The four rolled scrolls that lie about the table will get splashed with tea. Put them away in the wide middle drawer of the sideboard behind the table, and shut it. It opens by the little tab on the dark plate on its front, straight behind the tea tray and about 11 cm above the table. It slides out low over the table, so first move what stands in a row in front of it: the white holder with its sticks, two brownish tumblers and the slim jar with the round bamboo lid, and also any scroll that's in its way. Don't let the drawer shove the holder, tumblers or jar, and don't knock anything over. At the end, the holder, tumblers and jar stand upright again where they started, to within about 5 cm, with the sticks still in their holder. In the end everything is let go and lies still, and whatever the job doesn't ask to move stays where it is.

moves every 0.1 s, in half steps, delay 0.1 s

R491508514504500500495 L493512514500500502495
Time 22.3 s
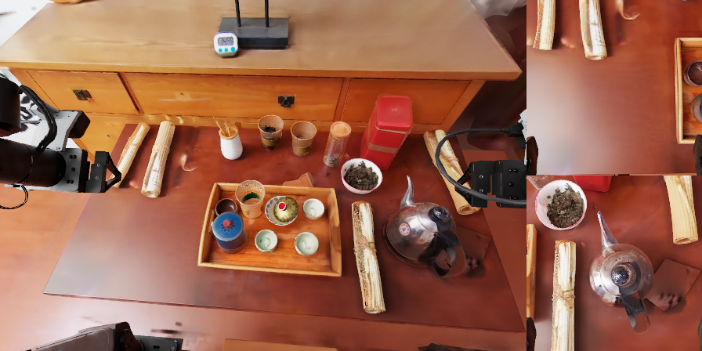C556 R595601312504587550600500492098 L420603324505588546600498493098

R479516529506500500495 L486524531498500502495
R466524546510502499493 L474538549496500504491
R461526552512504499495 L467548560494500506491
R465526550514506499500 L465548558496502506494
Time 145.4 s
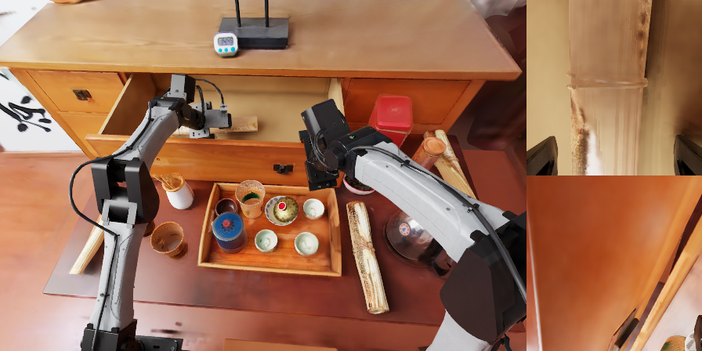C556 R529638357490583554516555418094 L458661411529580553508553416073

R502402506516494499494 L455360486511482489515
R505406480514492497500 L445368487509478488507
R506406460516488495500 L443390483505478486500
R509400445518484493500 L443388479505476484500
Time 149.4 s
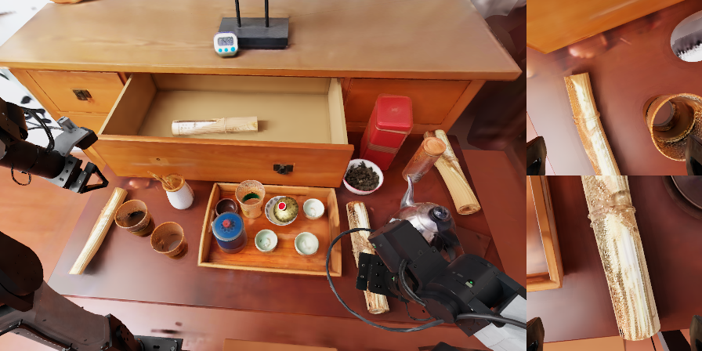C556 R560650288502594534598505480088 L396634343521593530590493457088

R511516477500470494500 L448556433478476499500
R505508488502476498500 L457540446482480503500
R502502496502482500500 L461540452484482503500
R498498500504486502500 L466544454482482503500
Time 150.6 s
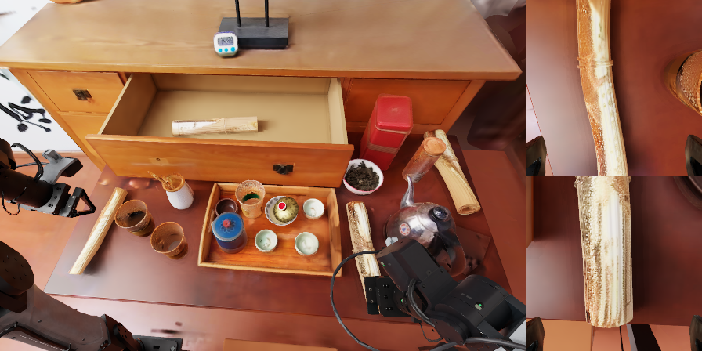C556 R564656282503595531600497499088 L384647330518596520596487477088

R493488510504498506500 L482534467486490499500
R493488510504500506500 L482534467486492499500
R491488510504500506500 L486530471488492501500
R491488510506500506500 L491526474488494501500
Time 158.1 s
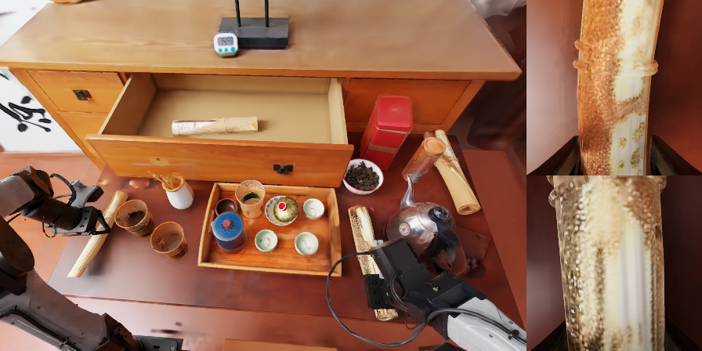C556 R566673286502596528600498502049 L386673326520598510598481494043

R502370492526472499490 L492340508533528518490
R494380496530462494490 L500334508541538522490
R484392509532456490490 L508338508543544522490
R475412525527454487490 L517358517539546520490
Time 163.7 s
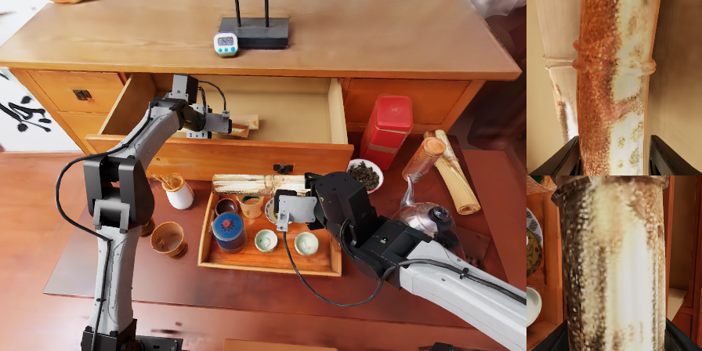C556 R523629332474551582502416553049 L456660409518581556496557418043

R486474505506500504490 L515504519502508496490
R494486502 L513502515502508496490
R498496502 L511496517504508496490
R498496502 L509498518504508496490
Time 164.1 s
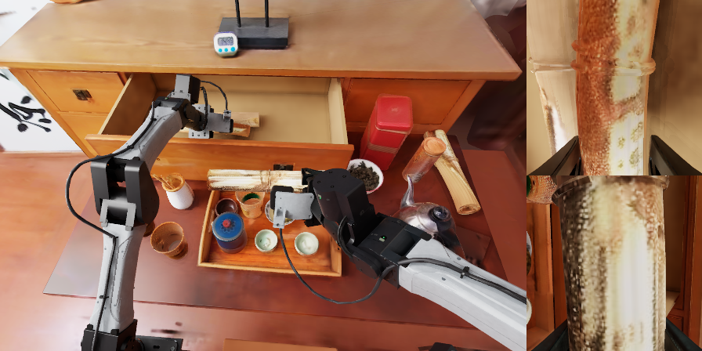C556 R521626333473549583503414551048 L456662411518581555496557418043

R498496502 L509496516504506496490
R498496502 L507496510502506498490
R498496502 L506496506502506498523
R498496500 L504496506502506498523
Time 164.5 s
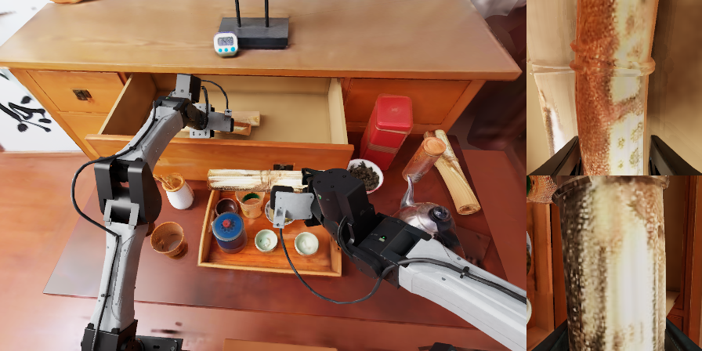C556 R521626333473549583503414551048 L457663412519581555496557418046

R498496500 L504494506502506498515
R498496500 L504488506504506498500
R498496500 L504482508506506498500
R498496500 L504482508506506498500
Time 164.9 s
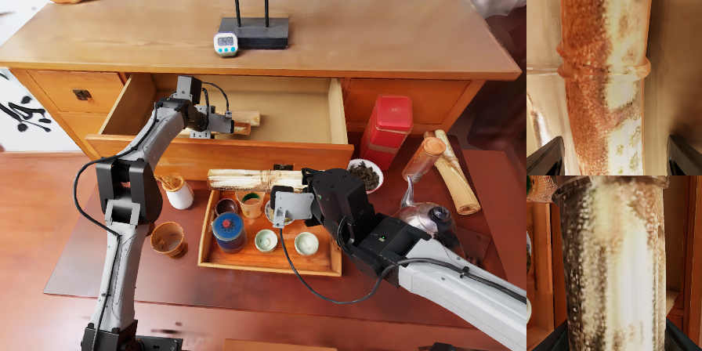C556 R521626333474549583503414551048 L457665412519582554495556417064

L506480508506506498500
L506482508506506496500
L506480508506506496500
L506482508506506496500
L506482508504506498500
L504482508504506498500
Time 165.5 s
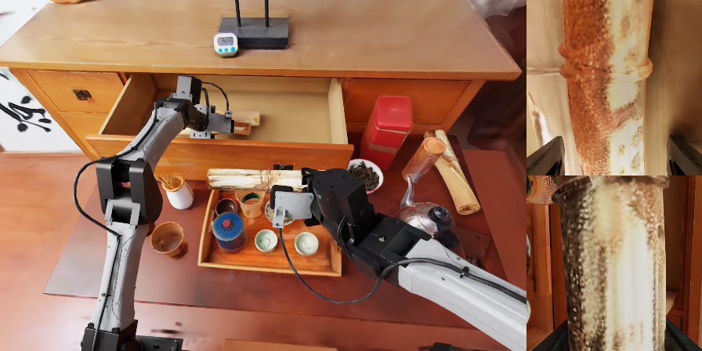C556 R521626333473549583503414551048 L457664412519582554495556417064

L504482508506506496500
L506480508506506496500
L506482506506506496500
L504484504504506498500
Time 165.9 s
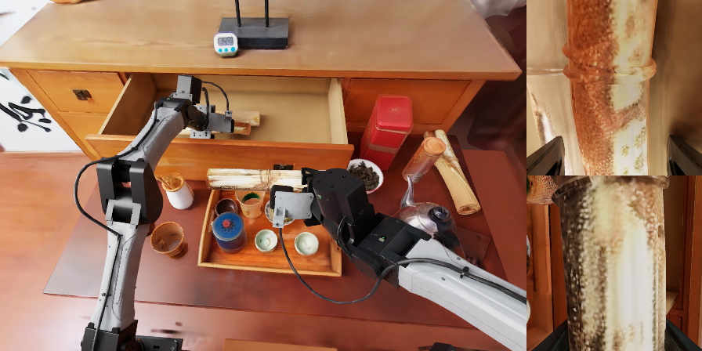C556 R521625333473549583503414551048 L457664412519582555495556417064

L504484504504506498500
L504484504504506498500
L504484504504506498500
L504484504504506498500
L504484504504506498500
L504484504504506496500
L504484504504504496500
L502484504
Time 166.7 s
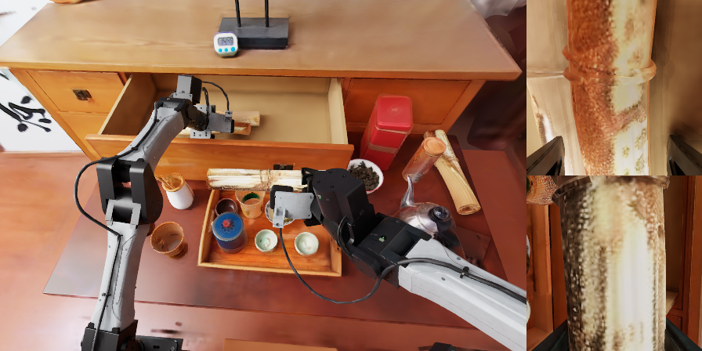C556 R521625333473548583503414551048 L457664412520581555494557418064

L502484504
L500484504
L500484504
L500484504
L500486504
L500486504
L500486502
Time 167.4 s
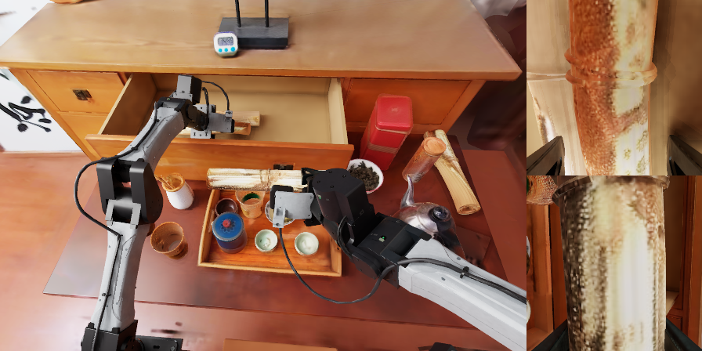C556 R521625333473548583503414551048 L458664412520581555494557418064

L500488502
L498488502
L495466490
L493448480
L492400470506504496500
L494354464510504491500
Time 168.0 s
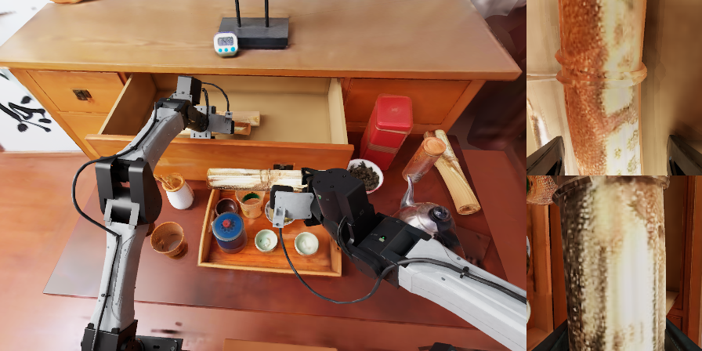C556 R521625333473548583503414551048 L458664411521582554494556417064

L497360478514504491527
L503342478517504489527
L506342470513504487513
L512330457513504485500
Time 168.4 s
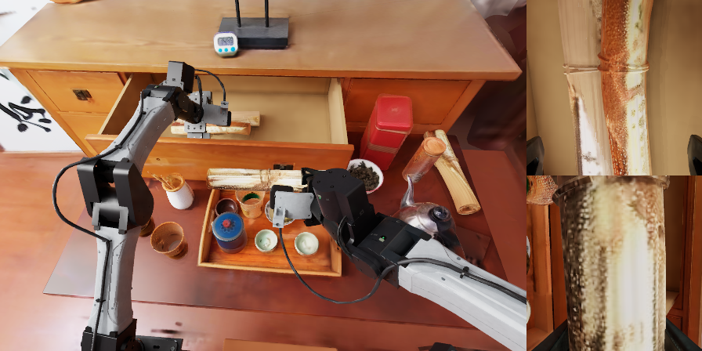C556 R521625333473548583503414551048 L458651406524581554494556418091

L509346476519504487500
L510332465521502485500
L517338439515504483500
L524338417509504482500
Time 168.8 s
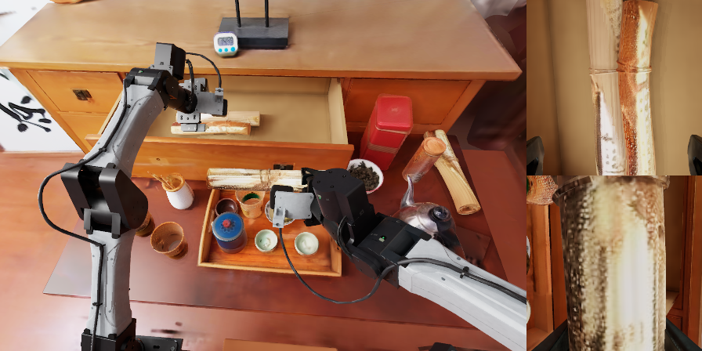C556 R521625333473548583503414551048 L459634400528580553494557418091

L523366435511502485500
L530382420505504484500
L531404402495504484500
L529422392489504485500
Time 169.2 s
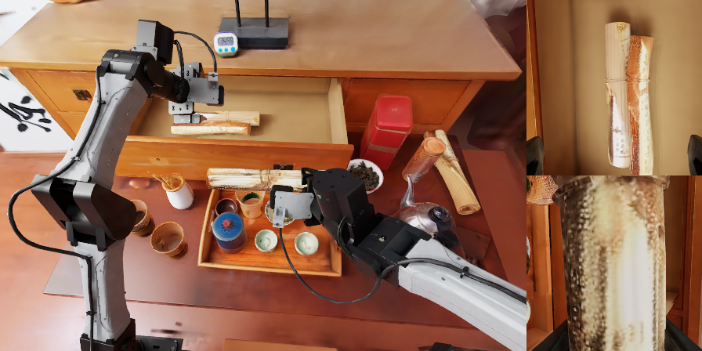C556 R521625333473548583503414551048 L462617389534577554495558419091

L529424398493502484500
L525432403493502486500
L518450425493500488500
L518462425491500488500
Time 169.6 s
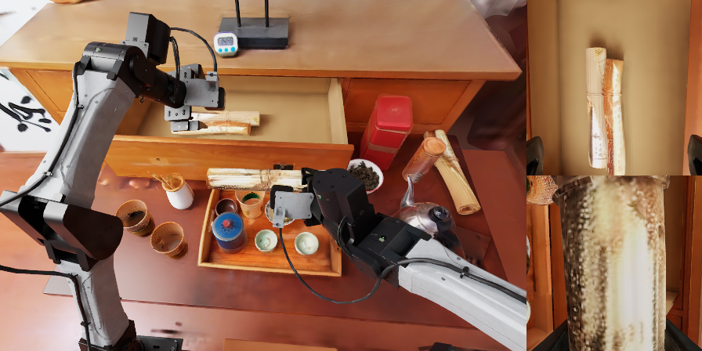C556 R521625333473548583503414551048 L467608374539579548495554416091

L518470417488502491500
L521470403486502491500
L518464423491502490500
L518470421491502488500
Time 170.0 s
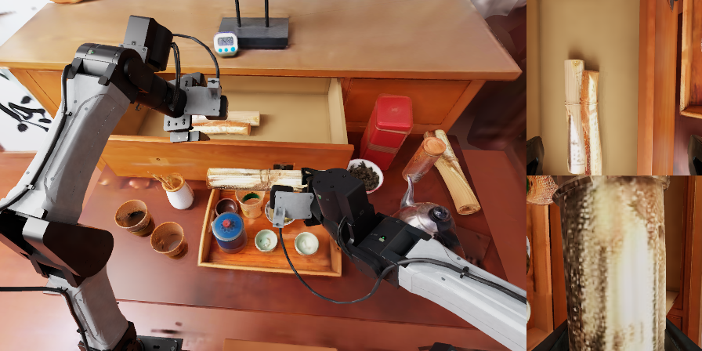C556 R521625333473548583503414551048 L470607363541582541495547412091

L518482415486502491500
L521492401482502491500
L520486421488502491500
L516490425488500491500
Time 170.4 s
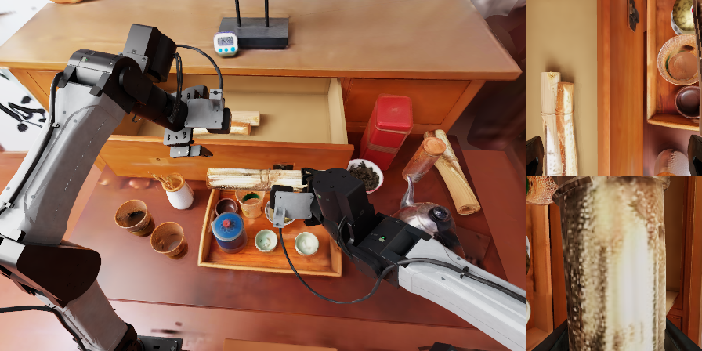C556 R521625333473548583503414551048 L473607351544584533493539408091

L512496429486500493500
L514502429484502493500
L513498439488502493500
L509496445490500493500
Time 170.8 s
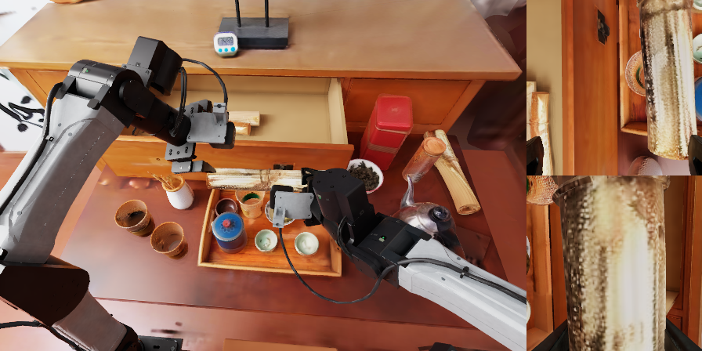C556 R521625333473548583503414551048 L475609342545585525492532406091

L506492458492500494500
L504490462494500494500
L504490466496500494500
L504492466496500494500
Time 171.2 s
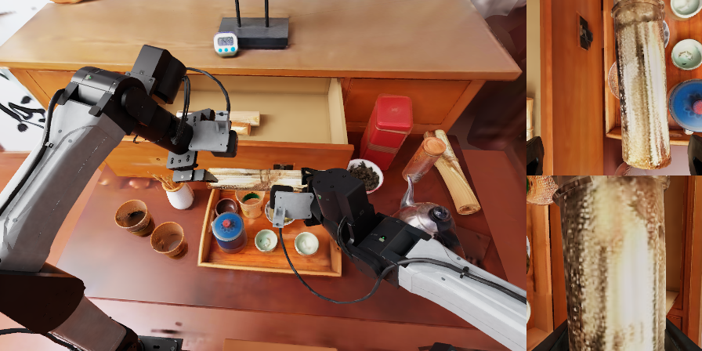C556 R521625333473548583503414551048 L477611337546586521491528404091

L504490466496500494500
L504490468496500494500
L504490468496498494500
L503488472
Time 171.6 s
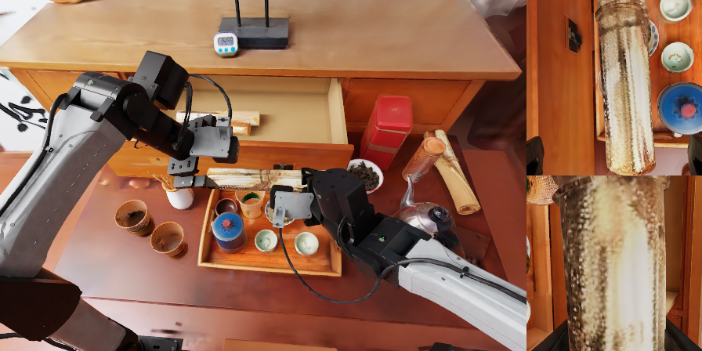C556 R521625333473548583503414551048 L477612334547587518491525404091

L501486478
L501484482
L501484484
L499484484
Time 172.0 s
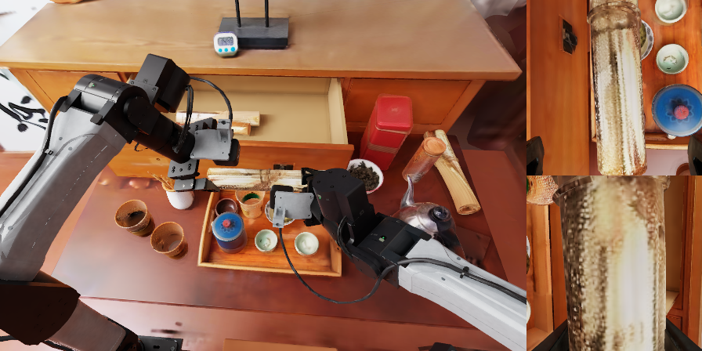C556 R521625333473548583503414551048 L478612333547587517491524403091

L499484484
L499484486
L499484486
L499484486
L499484486
L499484486
L499484486
L499486488
L500492492
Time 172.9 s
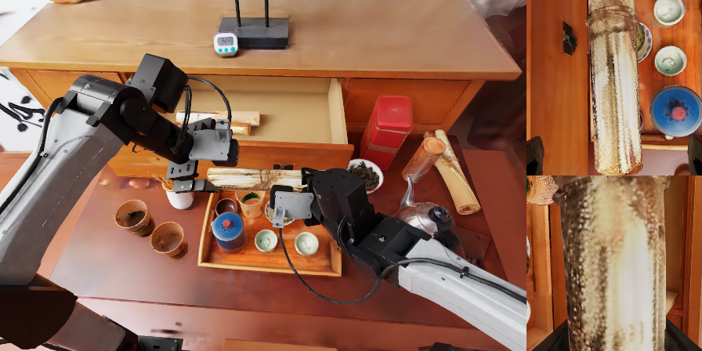C556 R521625333473548583503414551048 L477611332548586518492524403091

L502498496
hold
hold
L514514501
L526524503
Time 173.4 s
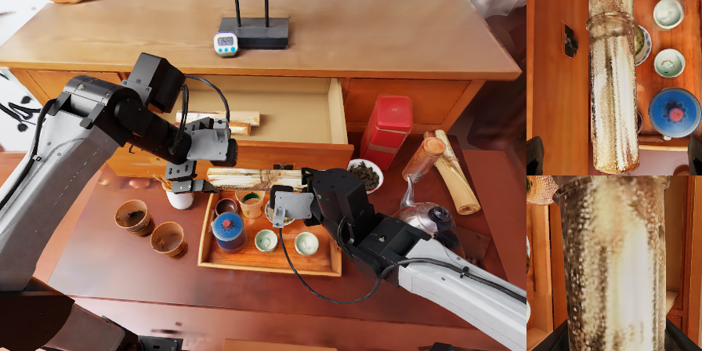C556 R521625333473548583503414551048 L478610331549585518492525403091

L528544507
L523556511
L510546509
L509538510
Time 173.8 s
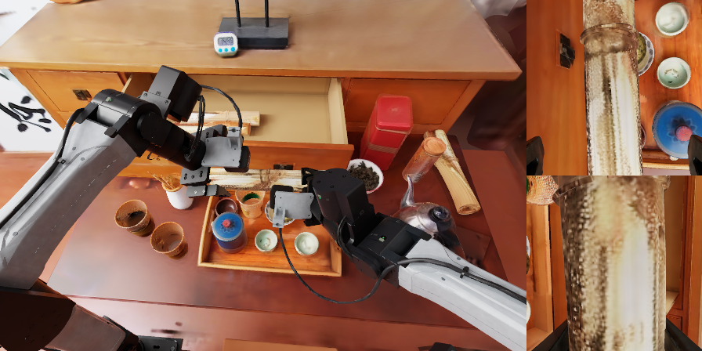C556 R521625333473548583503414551048 L483617332550585517491525403091

L511534511
L509536510
L507534510498498506500
L505530512498498506500
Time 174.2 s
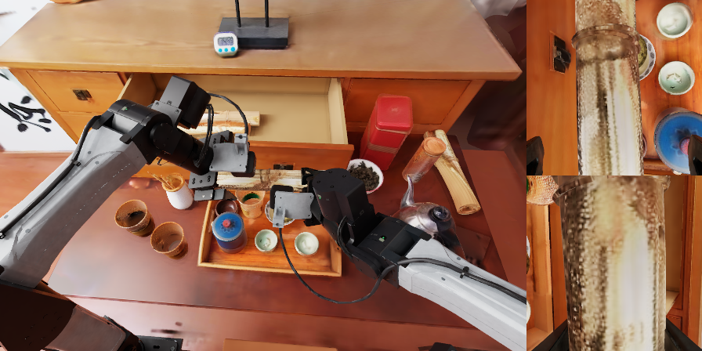C556 R521625333473548583503414551048 L485621332551584517492525403091

L505530512500498506500
L503534512498498508500
L503536510496498508500
L503534514498496508500
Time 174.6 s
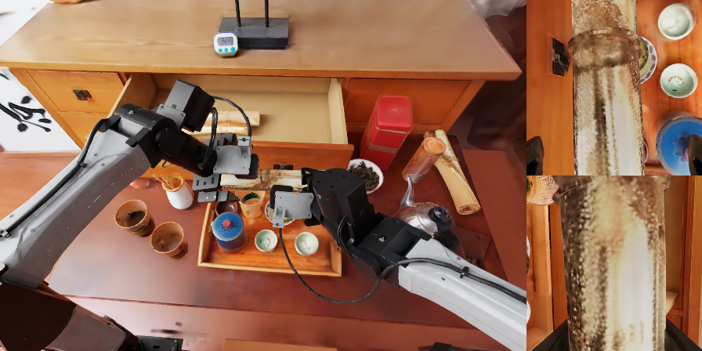C556 R521625333473548583503414551048 L487622333551584518491525404091

L505540514498496508500
L501536512496496508500
L499532510496498508500
L497526512496498508500
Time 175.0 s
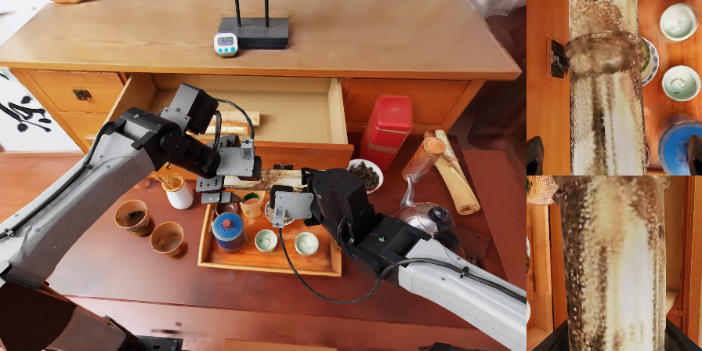C556 R521625333473548583503414551048 L488624333551584518491526404091

L497526512496498508500
L497526512496498508493
L497524510498498508493
L497522510498498506486
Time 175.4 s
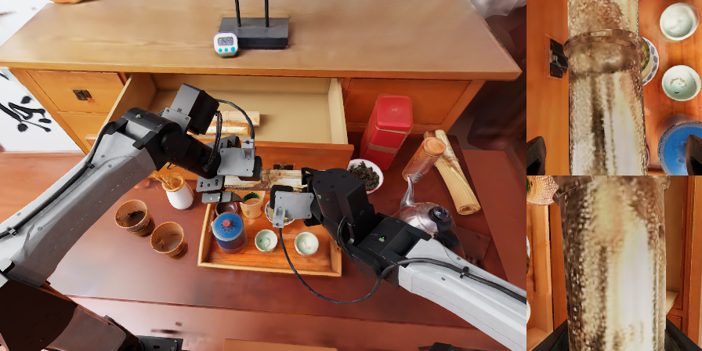C556 R521625333473548583503414551048 L488625333551584518491525404086

L496518508498498506486
L496516508498498504486
L496516508498498504486
L496516508498498504486
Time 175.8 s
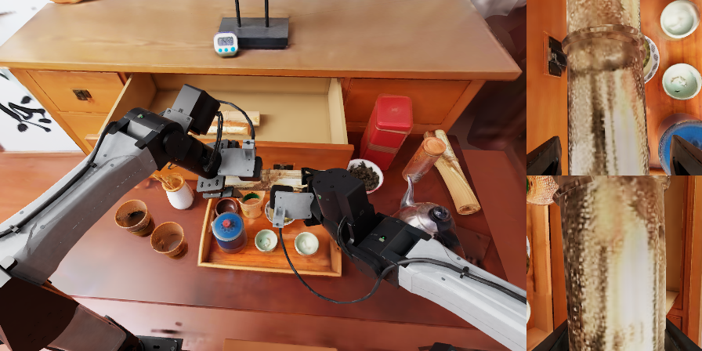C556 R521625333473548583503414551048 L488625333550585518491525404065

L496516508498498504486
L496516508498498504486
L496516506498498504486
L496514502496498504486
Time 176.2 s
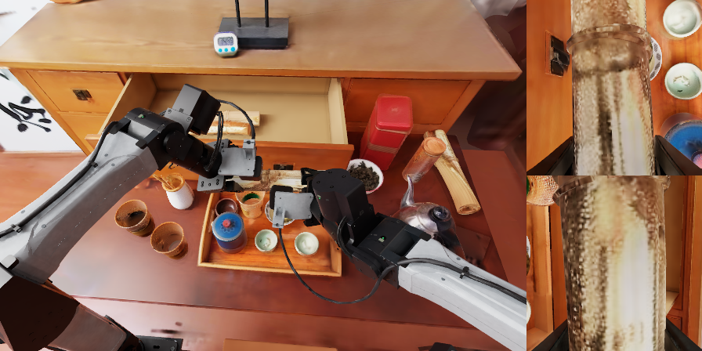C556 R521625333473548583503414551048 L488625334550585518492526404046

L496514502496498504486
L496514502498498504486
L496514502498498504493
L496514502496498504493
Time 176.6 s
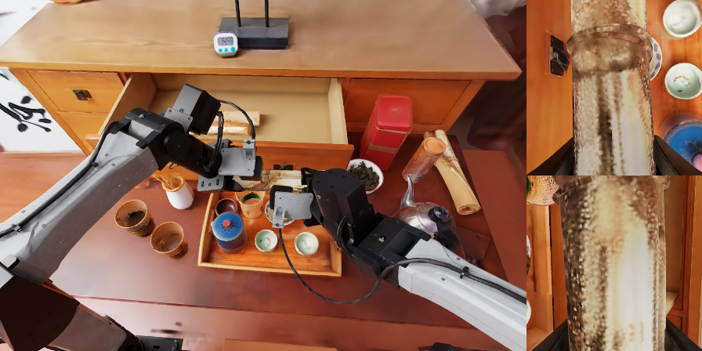C556 R521625333473549583503414551048 L488625334550585518492526404044

L496514502498498504493
L496514502
L496514502
L496514502
L496514502
L496512502
L496512502
L498512500
L498510500
L496510500
L496510500
L496510500
L496510500
L496510500
L498510500
L498510500
L496508500
L496508500
L498508500
L498508500
L496508500
L496508500
L498508500
L498508500
L496508500
R500498500500500500540 L496508500
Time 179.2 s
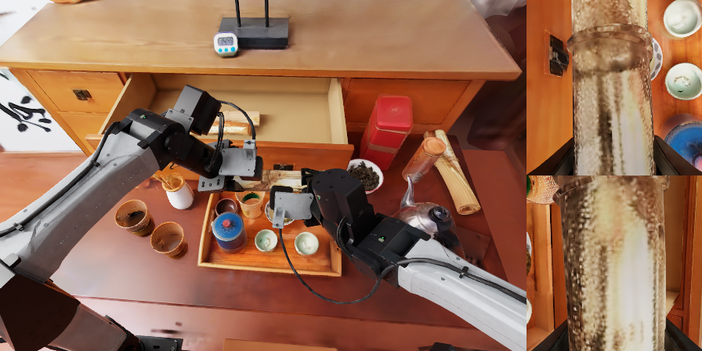C556 R521626333474549583503414551048 L488626334550585518492525404044

R500498500500500500540 L496508500
R500502500498500498524
R502506498 L502482498
R502504498 L504480498
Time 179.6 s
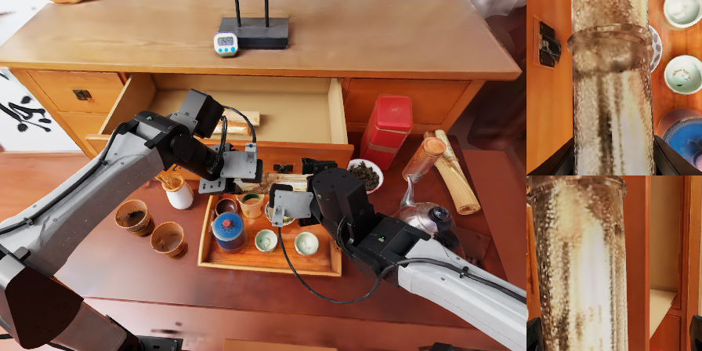C556 R520625333473547584505414550089 L487630335546587517493523403044

R502506498 L504480498502504496490
R502506498 L504480498504504496490
R502506498 L504480498504504496490
R509496480 L506480500504504496490
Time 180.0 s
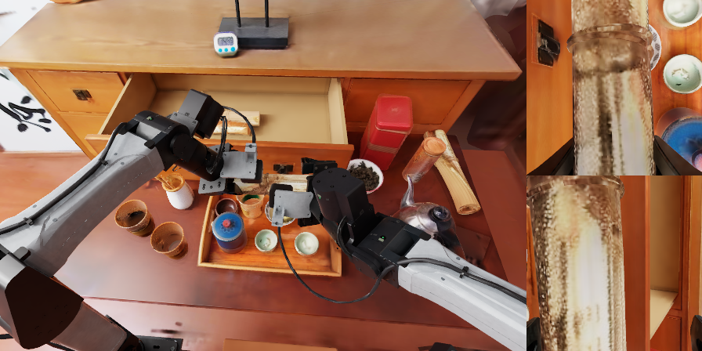C556 R520625333473547584505414550089 L487630334546587517493522403044

R516486461 L506478500504504496490
R531472444 L506478502506504494490
R543470436 L508476504506504494490
R551482433498502496500 L508476502506504492490
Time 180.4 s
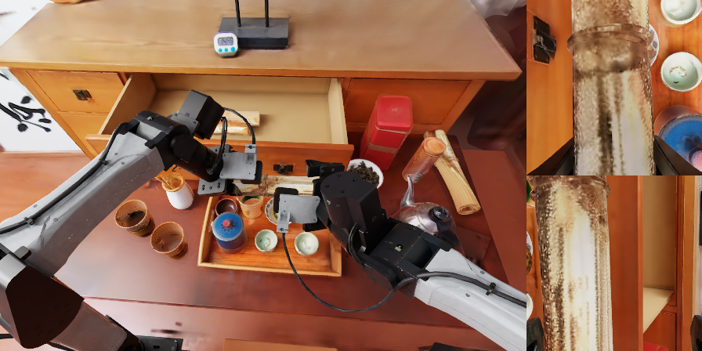C556 R523619328471547584505414550089 L486630334545588516493521403044

R563502441492506496507 L508476504506504492490
R574518450486508499507 L508474502506504492490
R582522460484510501500 L508476502506504494490
R561530475484506499500 L508476502506504492490
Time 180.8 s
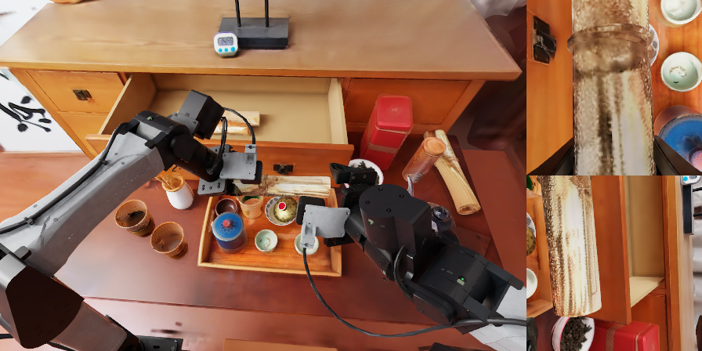C556 R532611318471545585510413549096 L486630334545588516493521403044

R559536487482508503500 L505466512510502491490
R568546497476508505500 L499458518512502491490
R582546500472512509500 L493450526513502489490
R556540495478504509500 L495448526513502489490
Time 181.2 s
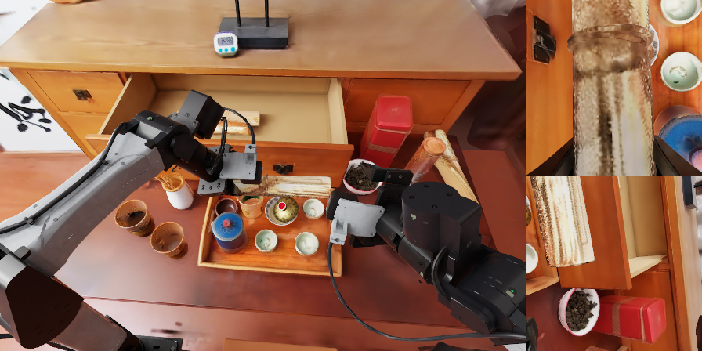C556 R543609317475547585517416551096 L486630334545588516493521403044

R548540500479504511500 L490436537517502489490
R556540503475506515500 L488430545519502487490
R570542506473510517500 L483424551521500487490
R569534510475508521500 L477418559523500487490
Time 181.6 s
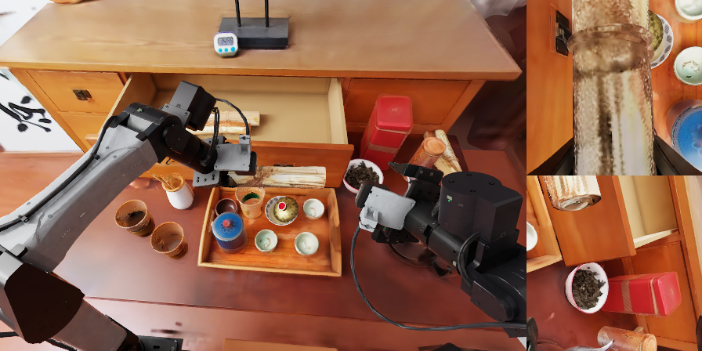C556 R557612319480552583530423556096 L483626339545587521495525403044

R563528513475508523500 L473414565525500485490
R559526515475506523500 L472412570527500485490
R557528515477506523500 L470420572527502485490
R555528517479508523500 L472426574527502487490
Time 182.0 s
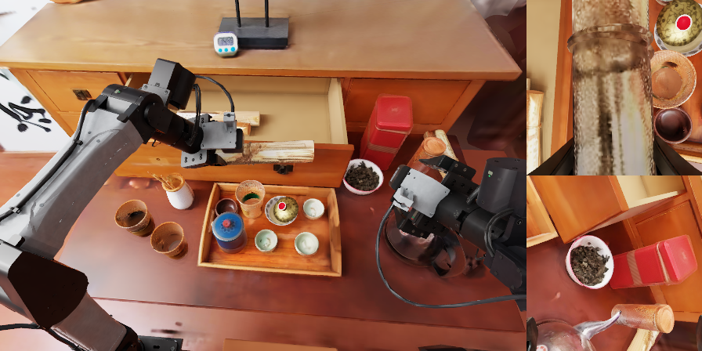C556 R571614322483558580545433558096 L477619349546583530500534406044

R555530515479508523500 L472430576527502487490
R537526510483504517500 L483438557523504489490
R539528510483504519500 L481446561523504489490
R545528512481508519500 L480450569523504489490
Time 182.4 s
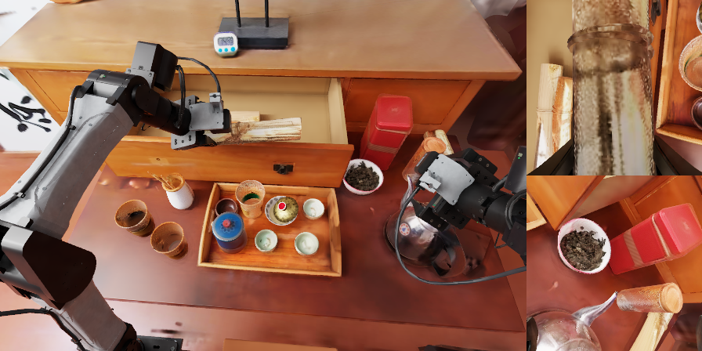C556 R581615325483561577556442558096 L471615360546580538504541409044

R559534517479512521500 L470456582525502489490
R541532512483508517500 L479460563522504491490
R541532510483510519500 L481468559520504491490
R547534510483512521500 L481472563522504493490
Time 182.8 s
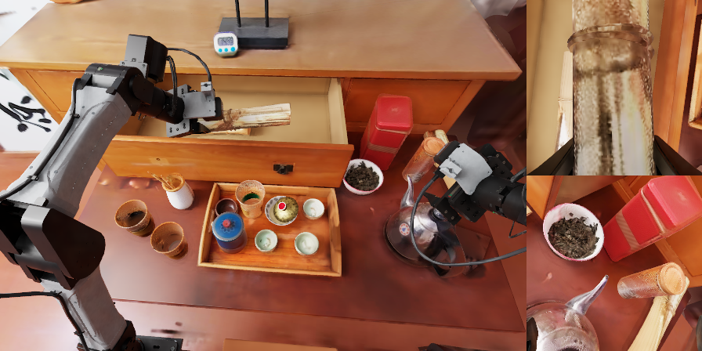C556 R590617328485565575565450557096 L466616371545578543507545411044

R559538515481518523500 L474480575522504493490
R543538510483512519500 L479478559518504493490
R540538508483512521500 L479482559516504493490
R547540510483516521500 L481482563516506493490
